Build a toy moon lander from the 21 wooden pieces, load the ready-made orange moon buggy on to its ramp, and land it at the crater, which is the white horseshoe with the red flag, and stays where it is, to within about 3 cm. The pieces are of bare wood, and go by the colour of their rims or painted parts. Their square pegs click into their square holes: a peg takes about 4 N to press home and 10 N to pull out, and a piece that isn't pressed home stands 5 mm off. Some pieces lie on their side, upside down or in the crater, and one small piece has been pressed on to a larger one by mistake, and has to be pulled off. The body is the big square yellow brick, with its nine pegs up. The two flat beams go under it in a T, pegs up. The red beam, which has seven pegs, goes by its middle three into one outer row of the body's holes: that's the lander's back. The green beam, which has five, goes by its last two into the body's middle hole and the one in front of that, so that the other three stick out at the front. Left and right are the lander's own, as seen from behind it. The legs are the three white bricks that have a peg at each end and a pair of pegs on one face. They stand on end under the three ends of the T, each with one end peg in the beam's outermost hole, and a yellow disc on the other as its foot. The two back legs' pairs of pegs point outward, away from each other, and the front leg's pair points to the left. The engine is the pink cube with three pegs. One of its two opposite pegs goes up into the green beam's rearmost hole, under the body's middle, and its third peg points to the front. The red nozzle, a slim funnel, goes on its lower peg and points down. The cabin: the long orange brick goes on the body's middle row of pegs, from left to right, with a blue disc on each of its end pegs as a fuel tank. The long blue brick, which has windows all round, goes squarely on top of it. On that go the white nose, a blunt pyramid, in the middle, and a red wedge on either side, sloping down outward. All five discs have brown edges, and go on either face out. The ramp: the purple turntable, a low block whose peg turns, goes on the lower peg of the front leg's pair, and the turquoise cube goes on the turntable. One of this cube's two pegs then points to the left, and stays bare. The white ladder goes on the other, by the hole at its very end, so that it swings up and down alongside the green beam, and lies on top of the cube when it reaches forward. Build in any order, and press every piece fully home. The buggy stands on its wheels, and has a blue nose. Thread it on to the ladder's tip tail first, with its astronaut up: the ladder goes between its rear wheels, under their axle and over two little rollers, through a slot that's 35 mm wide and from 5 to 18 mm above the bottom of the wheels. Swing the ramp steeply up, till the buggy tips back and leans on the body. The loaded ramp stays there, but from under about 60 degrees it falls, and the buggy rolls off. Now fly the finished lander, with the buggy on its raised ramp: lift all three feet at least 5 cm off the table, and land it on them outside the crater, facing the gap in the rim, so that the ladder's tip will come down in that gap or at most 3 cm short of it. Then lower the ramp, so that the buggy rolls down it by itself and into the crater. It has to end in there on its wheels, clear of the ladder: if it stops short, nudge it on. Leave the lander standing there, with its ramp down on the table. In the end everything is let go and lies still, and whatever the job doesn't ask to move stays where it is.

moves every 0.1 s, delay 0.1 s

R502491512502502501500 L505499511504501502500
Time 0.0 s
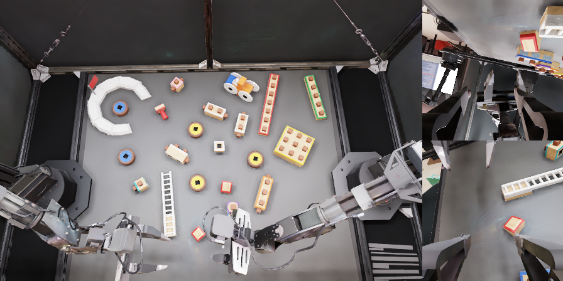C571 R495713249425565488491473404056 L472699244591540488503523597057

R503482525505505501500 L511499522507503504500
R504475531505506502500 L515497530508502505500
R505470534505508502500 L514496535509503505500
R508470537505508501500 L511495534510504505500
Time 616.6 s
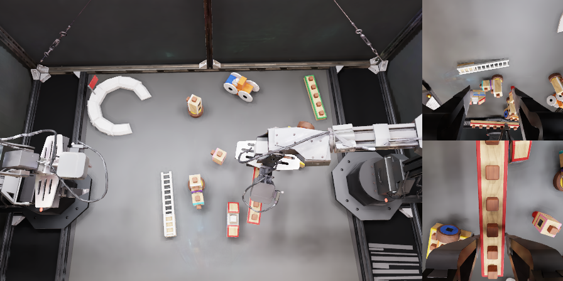C571 R530699302502600498599497484031 L428672285541591503498498600051

R499510496 L503503501
R500510496 L503502502
R500510496 L504503502
R500506496 L503503501
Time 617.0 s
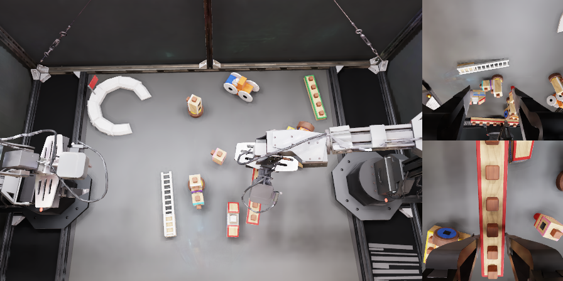C571 R530703302502600498599498483031 L428672285541591503498498600051

R499503496 L504503501
R499502496 L503503501
R500502496 L503502501
R500501497 L504502501
R500501496 L503502501
R499501497 L503502501
R500501496 L503503502
R500501496 L503503502
R499500496 L503502501
R499500497 L503502502
R499500495 L504503501
R499500496 L504503501
R499504496 L504503501
R498506496 L503502501
R498508496 L503503501
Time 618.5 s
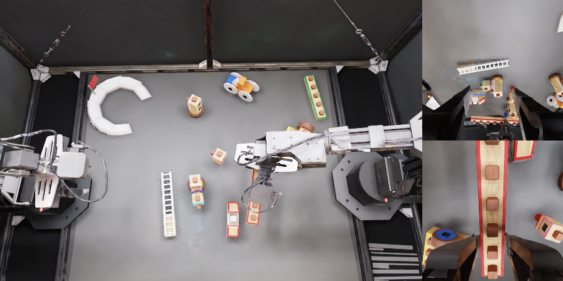C571 R530704302502600498599497483031 L428672285541591503498498600051

R498508496500501499490 L503503501
R499506496 L503502501
R499504496 L504503501
R499502496 L503502502
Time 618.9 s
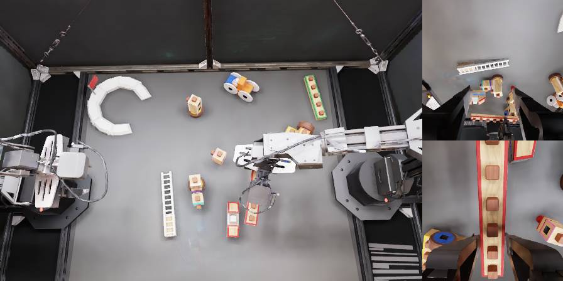C571 R529706302503600498598497483031 L428672285541591503498498600051

R499501496 L503502501
R499500496 L504502501
R499501496 L503503501
R499500497 L504503501
R499500497 L503502501
R498500497 L504503501
R499500496 L504503501
R499500497 L503503501
R499500496 L503502501
R499500497 L503503501
R499501496 L503503501
R500501497 L503502501
R499500497 L503502501
R499499496500500501490 L504502501
R499497496500499502490 L503503501
R498500496 L503503501
R499503496500500501490 L504502502
R500505497500500500490 L504502501
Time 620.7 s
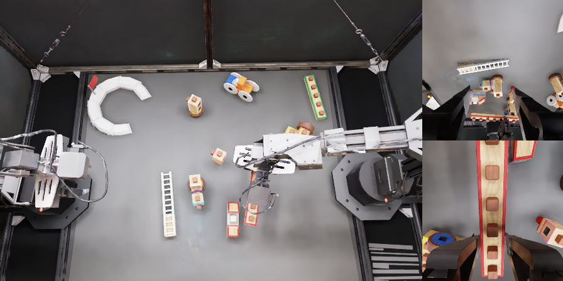C571 R529707301502600498598497483031 L428672285541591503498498600051

R500504497 L503503501
R500505497 L502503501
R499506496 L504502501
R499505497 L504503501
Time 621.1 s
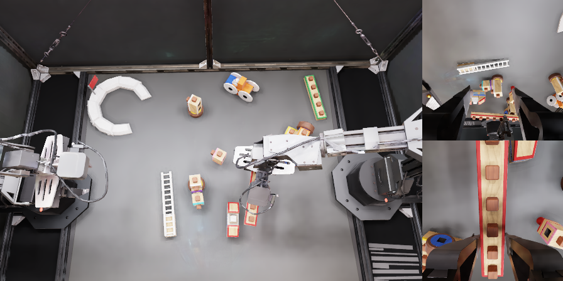C571 R529708301502600498598498483031 L428673285541591503498498600051

R499503496 L503502501
R500502496 L503502501
R499501496 L503501501
R500502496 L503502501
R500501496 L503502501
R499500496 L503502501
R500500496 L503502501
R499500497 L504502501
R500500497 L503502502
R499500496 L503502501
R499500497 L503502501
R500500496 L503502502
R499500496 L503502501
R499502496 L503502501
R500503496 L504502501
R500505496 L504502501
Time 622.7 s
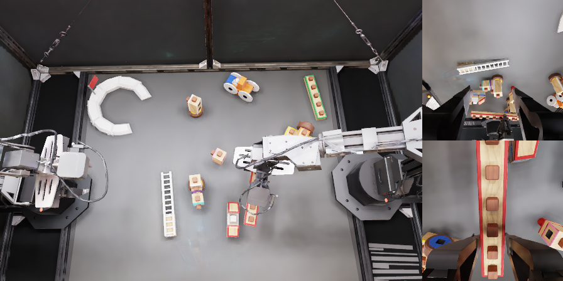C571 R529709301502600498598498483031 L428673285541591503498498600051

R500505496 L503503501
R501506494498501499490 L503502501
R502507492497502499490 L503502501
R503508489495502498490 L503502501
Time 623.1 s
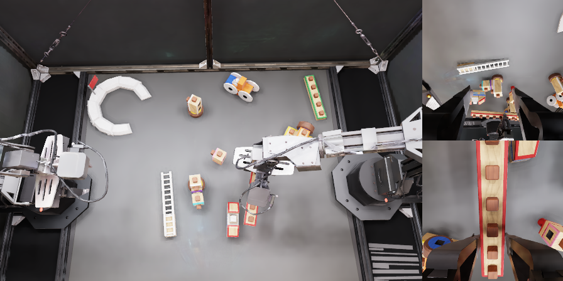C571 R529710301502600498598498483031 L428673285541591503498498600051

R503509488495502497490 L503502501
R503507491496502498490 L503502501
R502505492497502498490 L503502501
R502505495498501498490 L503502501
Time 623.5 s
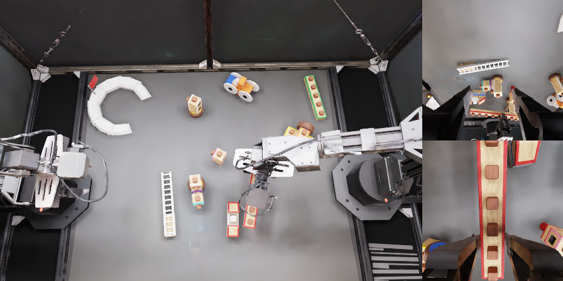C571 R529711299502600495598497481031 L428673285541591503498498600051

R502505495 L503503501
R502504495 L503502502
R502504495 L503503501
R502504495 L503502501
R502504495 L503503501
R503505495 L503502502
R503505495 L503502501
R502504495 L503503501
R502504495 L503502501
R502503496 L503502501
R503505495 L503502501
R502504495 L503502502
R498490498499501500490 L503502501
R494474501500502503490 L503502501
R492476505500508502490 L504502501
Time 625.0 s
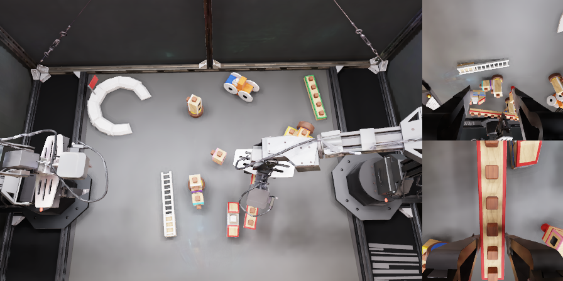C571 R530710299503600494598496481031 L428673285541591503498498600051

R491481509500513502490 L503502501
R491488512500517501490 L503502501
R490490515501519501490 L503503501
R490492516501520501490 L503502501
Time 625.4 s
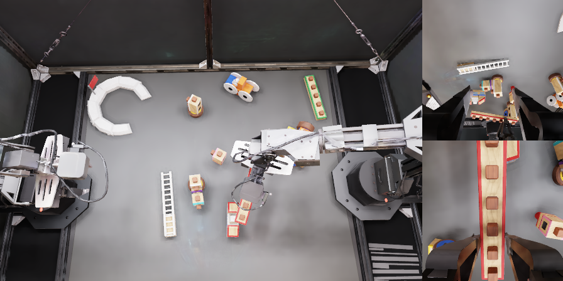C571 R528705302501600494594497466031 L428673285541591503498498600051

R490492515500521502490 L503502501
R490493516500521502490 L503502501
R489493517500522502490 L503502501
R490494517500521501490 L503502501
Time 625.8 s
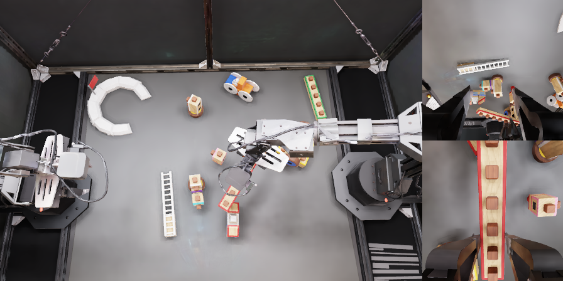C571 R526704307499600494583497444031 L428673285541591503498498600051

R489492517500521502490 L503503501
R490493517500521502490 L503502501
R490493517500522502490 L503502501
R491492517500522502490 L503503501
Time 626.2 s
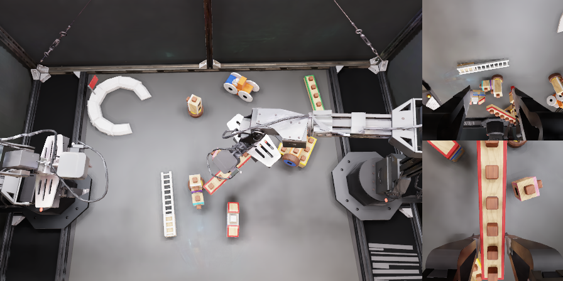C571 R524703312497600495566498425031 L428673285541591503498498600051

R491493518500522501490 L503502501
R491493518500522501490 L503503501
R492493519500521502490 L503502501
R492493519500521502490 L503502502
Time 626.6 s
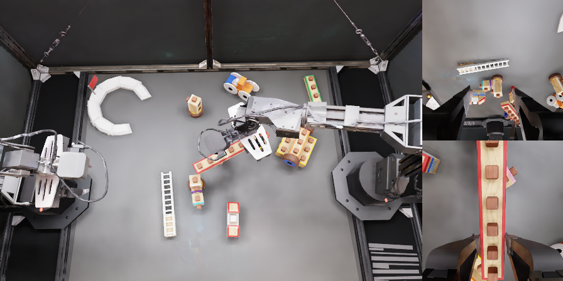C571 R522702318496600495543498410031 L428673285541591503498498600051

R492493519500521502490 L503502501
R492491518500521502490 L503502501
R492492518500522502490 L503502501
R492492519500522503490 L503502501
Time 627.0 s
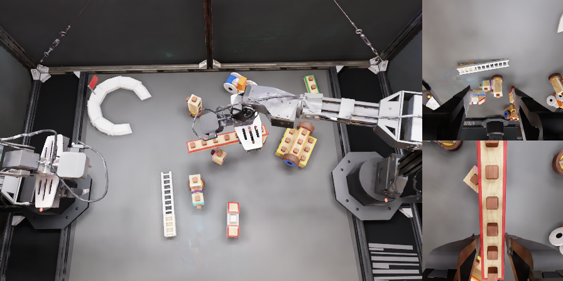C571 R521701323494600496519497402031 L428673285541591503498498600051

R492492520500522503490 L503503501
R493491519500521503490 L503503501
R493492520500521502490 L503502501
R493492520500521503490 L503502501
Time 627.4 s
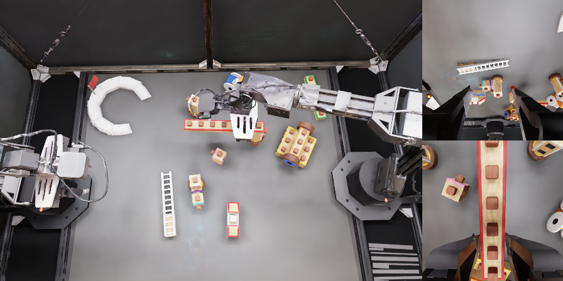C571 R519700329492600497493497400031 L428673285541591503498498600051

R493492520501521503490 L503503501
R494492521501521503490 L503502501
R494492521501521503490 L503503501
R496494514500513502490 L503502501
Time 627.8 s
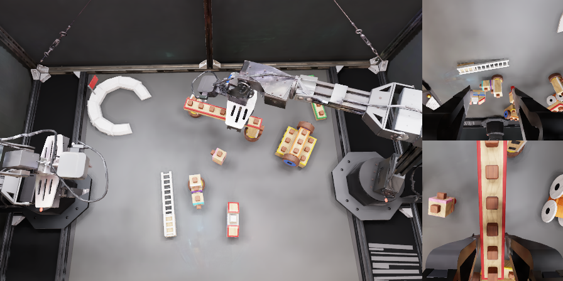C571 R518699335491600499468496405031 L428673285541591503498498600051

R497499510500508502490 L503502501
R497503505500504502490 L503501501
R497504504501504501490 L502501502
R498505502501503501490 L502501501
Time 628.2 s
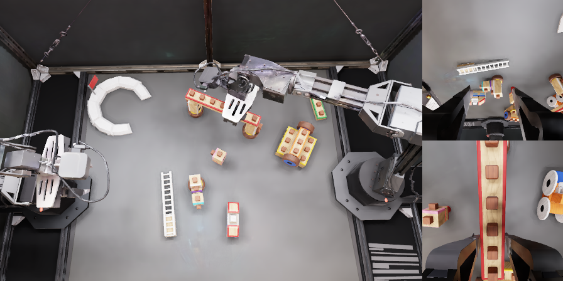C571 R518700338490600500459496409031 L428673285540592503498498600051

R499507502500503501490 L502501502
R500506503500503501490 L502501502
R500505503500503501490 L502501501
R499504503500503501490 L502501501
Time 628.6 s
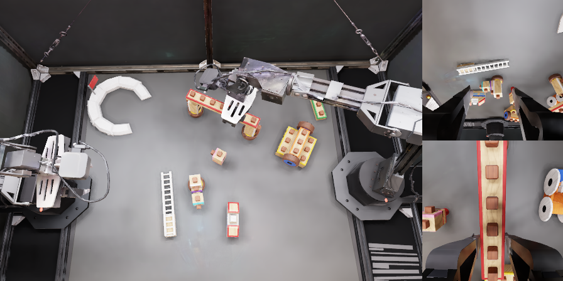C571 R518703338490600500457496410031 L428673285540592503498498600051

R499500502 L502501501
L502501501
R498498501 L502501501
R498498501 L502501501
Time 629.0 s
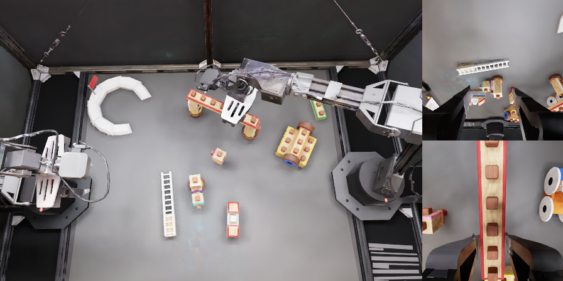C571 R518704338490600500456496410031 L428673285540592503498498600051

R499498501 L503500501
R498498500 L502501501
R499497501 L502501501
R499497502 L502501501
R498497501 L502501501
R499498502 L502500501
R498497501 L502501501
R498497501 L502501501
R499496502 L502502501
R499498501 L502501501
R499497501 L502501501
R499496502 L503500501
R499497502 L502501501
R498499500 L502501501
R497501498 L502501501
R496503498 L502500501
R496503499502501501490 L502501501
R497501499 L502501501
R497499499 L502501501
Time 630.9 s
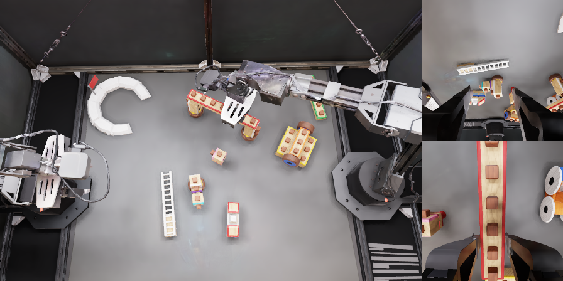C571 R518706338490600501455496411031 L428673285540592503498498600051

R497498497 L502501501
R496497497 L502501501
R496497497 L502501501
R497497497 L502501501
R497497497 L502500501
R497497497 L502500501
R496497497 L502501501
R497497497 L502501501
R497497498 L502501501
R497498499 L503500501
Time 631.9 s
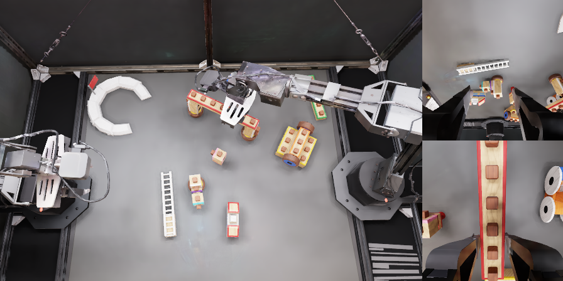C571 R518706338490600501455497411031 L428673285540592503498498600051

R498497498 L502500501
R497498498 L502501501
R498497498 L502500501
R497497499 L502501501
R497498499 L502501501
R498497499 L502501501
R498498498 L502501501
R498497499 L502501501
R498494500500500502490 L502501501
R500493501500500503490 L502500501
R500496501 L502501501
R500499502 L502501501
R499499502500500501490 L502501501
R499500502 L502501501
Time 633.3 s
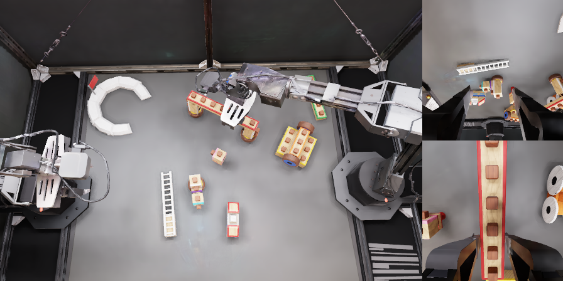C571 R518708338490599501455496411031 L428673285540592503498498600051

R500501502 L502501501
R498503502 L502501501
R499503502 L502501501
L502500502
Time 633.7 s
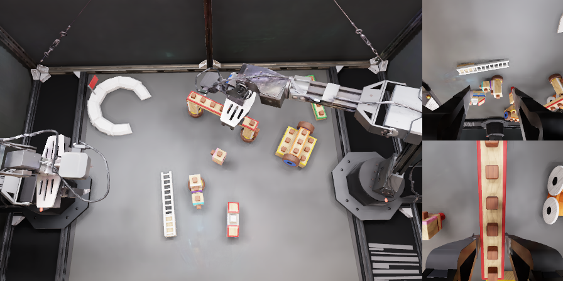C571 R518709338490599501455496411031 L428673285540592503498498600051

R499498501 L502501501
R500499502 L502501501
R500499502 L502500501
R499498502 L502501501
L502500501
R499499501 L502501501
R499498502
R500499502 L502501501
R499498503 L502501501
R499498501 L502501501
R499498501 L502501501
R500498502 L502500501
R499499502 L502501501
R499500503 L502501501
R499501502 L502501501
R499503502 L502500501
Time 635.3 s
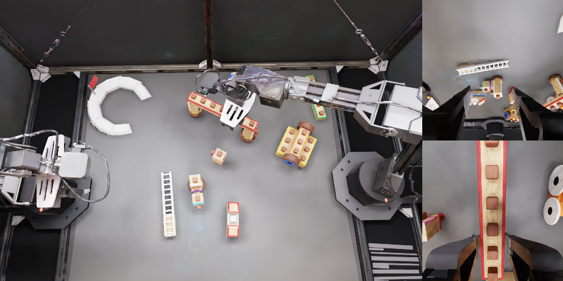C571 R518709338490599501455496411031 L428673285540592503498498600051

R504510501499500498490 L502501501
R508515499498500496490 L502501501
R511518499498500494490
R512521498497500494490 L502501501
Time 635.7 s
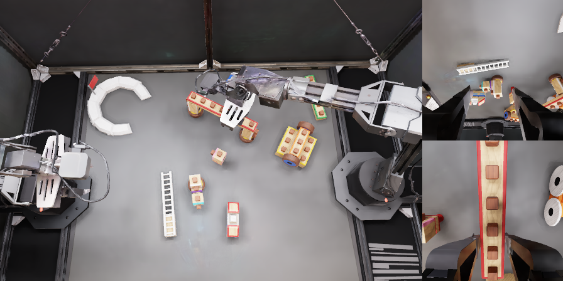C571 R518710338490599501455496411031 L428673285540592503498498600051

R514523498497500493490 L502501501
R515525498497500492490 L502501501
R515523498497500492490 L502501501
R514523497497500493490 L502500501
R514524498497500493490 L502501501
R514523498497500493490 L502501501
R516524498496500492490 L502501501
R515523498497500493490 L502501501
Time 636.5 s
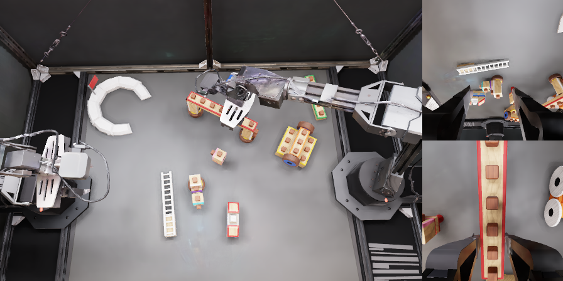C571 R517710338489599501455496411031 L428673285540592503498498600051

R509514497498500496490
R502503498499499499490 L502501501
R502502498499500499490 L502501501
R501501498
R501501498
R502502499 L502500501
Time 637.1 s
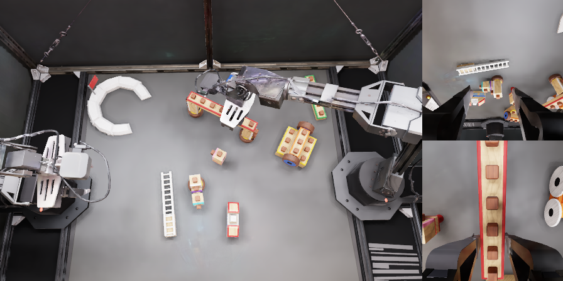C571 R517710338489599501455496411031 L428673285540592503498498600051

R502503500 L502500501
hold
R501502499
R501502499
R501502499
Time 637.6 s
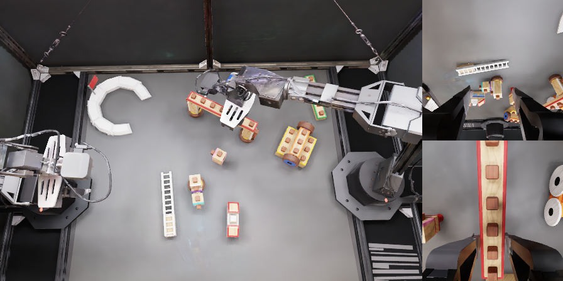C571 R518710338490599501455496411031 L428673285539592503498498600051

R501503499
R501502499
R501502499
hold
R501502499
R501502499
R499501500500500500490
R498500501500500501490
R498500501
R499502501
R505512500499501498490
R511520499498501494490
R514525498497501492490
R518530496496501491490
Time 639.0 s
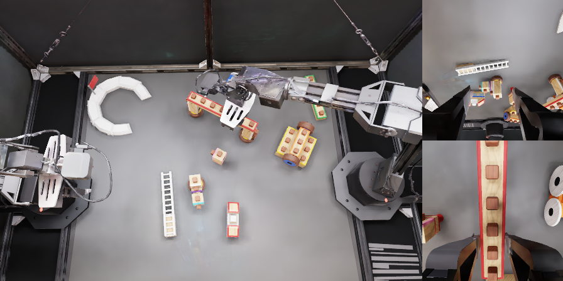C571 R518710338489599501455496411031 L429673286539592503497497600051

R519533496495501490490
R519534496495501489490
R520533495495501489490
R519532496495501490490
R520533495495501489490
R520533495495501489490
R520533495495501489490
R520533496495501489490
R512521496497501493490
R504510497498500497490
R502506497499500498490
R501503499499500499490
R501503499
R502505498
R502505498
R501506498
R502505498
R501505499
R502506499
R502505498
R501505498
R502505499
R502506499
R503507499
R501505498
R502506499
R502505499
R501504499
R501505498
R502506498
R502506499
R501505500
R502506499
R502506498
R502506499
R500502500500501500490
R498498501500500501490
R499500501
R499501500
R505511498499500497490
R512520498497501494490
R515526496496501492490
R519531495495501490490
R520534494495501489490
R521536494494501489490
R520534494495501489490
R520534494495501489490
R521534493494501489490
R521535493494501489490
R521536494494501488490
R521535493494501489490
R513522496497500493490
R505510497498500497490
R502506497499500499490
R499501498500500500490
R500501498
R501502499
R501504497
R500504497
R501503498
R501503497
R501503498
R501504498
R501503498
R500503497
R500502499
R500503498
R501503499
R501504498
R500503499
R498502500500500501490
R498501500
R497499499
R505509499499501498490
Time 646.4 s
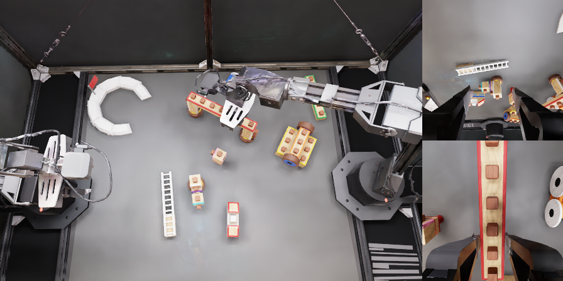C571 R517711338489599501454496411031 L429673286539592503497498600051

R512522498497501493490
R516529496496501491490
R520534495495501489490
R522536494494501488490
R524538494494501487490
R523538493494500487490
R523537493494501488490
R523539494494501487490
R523538494494501488490
R523537494494501488490
R523538494494501488490
R513525495496500492490
R505512497498500496490
R502505498499500499490
R499501499500500500490
R498501499
R500502499
R500502498
R500502498
R500503498
R500502498
R501503498
R500503499
R501504498
R501503499
R501504499
R500503498
R500504498
R500503498
R500503498
R500503499
R500503498
R501503499 L499500500500499500460
R501503498 L500500500500500500460
R500502498 L500500500501500500469
R501502498 L500500500501500500488
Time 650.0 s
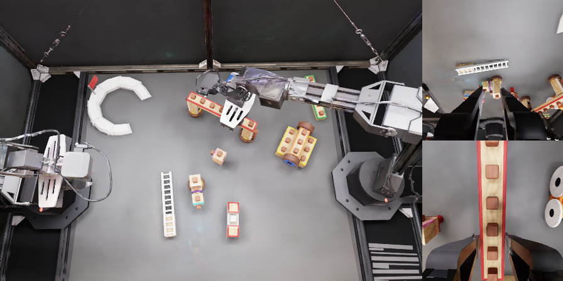C571 R517711338489599501454496411031 L429673286539592504497498600014

R499502498
R500502498
R501504498
R500503498
R501503498499500499521
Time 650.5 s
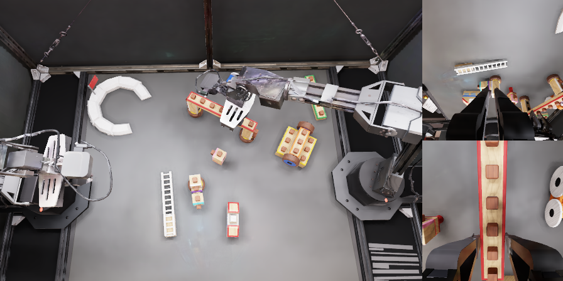C571 R517711338489599501454496411031 L429673286539592504496497600004

R500503498499500500521
R501504498499500499518
hold
hold
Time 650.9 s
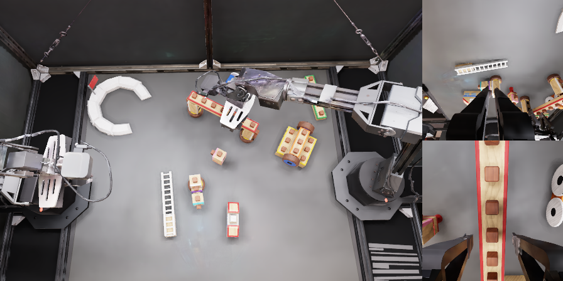C571 R518712338490599501454496411050 L429673286539592504497497600004

R498498500
R498498500
R499498500 L511494505501502502500
R499497500 L523485511503504504500
R498497501 L530480515504503504500
R497486500501500502500 L532481518505503504500
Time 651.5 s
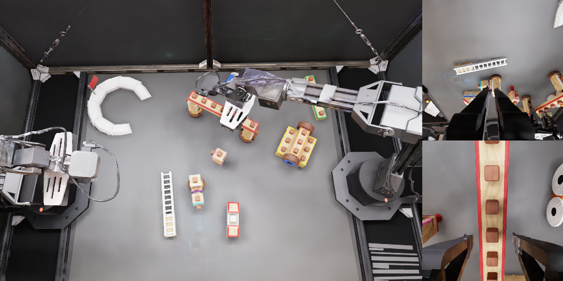C571 R518712338490600500454496411050 L433671287536593505500495600004

R494474500502500504500 L534483520505505505500
R492464501503500506500 L534484522505505504500
R497461493503498506500 L533487524504504504500
R503463486502497505500 L533489525503505504500
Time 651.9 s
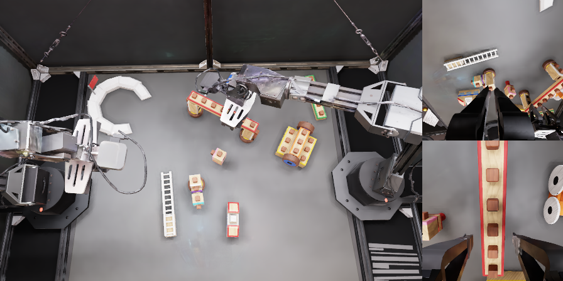C571 R518707337489599501454496411050 L444666294530595508507489599004

R506466482502496504500 L532490526503505504500
R511470478502495503500 L531493528503504504500
R513469473502494504500 L531495528503504504500
R513469472502494505500 L529496529502504504500
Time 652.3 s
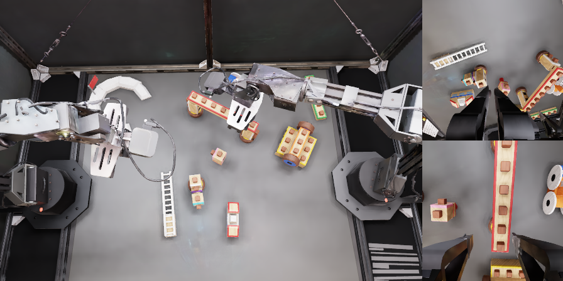C571 R520697332485599502458496409050 L456665302523597509515487598004

R517471473503494504500 L528497531502505503500
R518472471502494505500 L527499532502505503500
R519475471502493504500 L525500532501504503500
R522476471502493505500 L523502532501505503500
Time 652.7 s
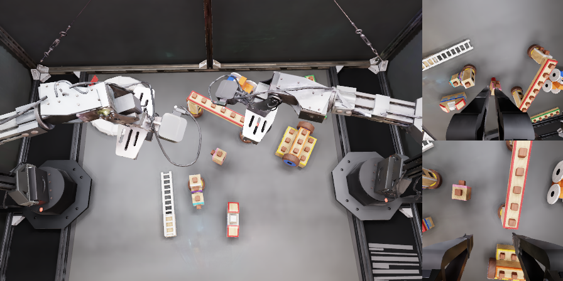C571 R526688322480598503465496406050 L466667312517598510522486597004

R524478472502493505500 L522504534501505503500
R524480472502493505500 L521504534501504503500
R526482472502493505500 L519504534501504502500
R528485473502492505500 L518506534500505502500
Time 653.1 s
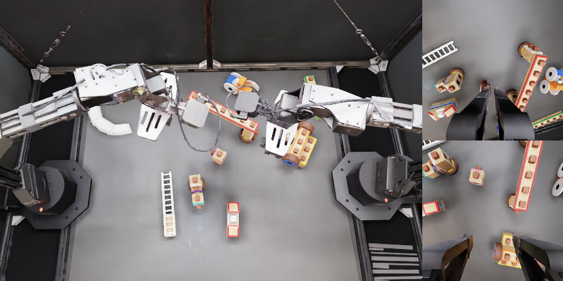C571 R534681313475597503473496404050 L474672323511599509529488595004

R529486473502492505500 L517506535500504501500
R530489475502492505500 L514508535500504501500
R532493476501492505500 L513509535500504501500
R532494477501492504500 L512509535500504501500
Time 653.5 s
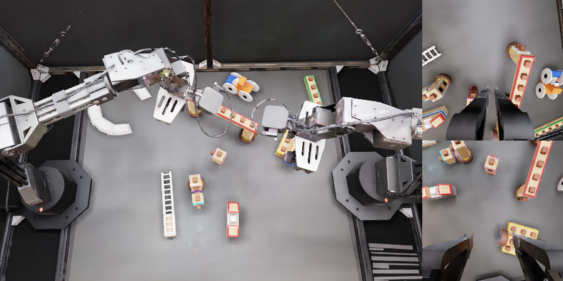C571 R545676304468595502483496402050 L480678334506600508535491593004

R533497478501492504500 L510509535499504501500
R533501480501491504500 L508509533499504501500
R530502483501492504500 L506507531499504500500
R522503488501494503500 L505501523500503499500
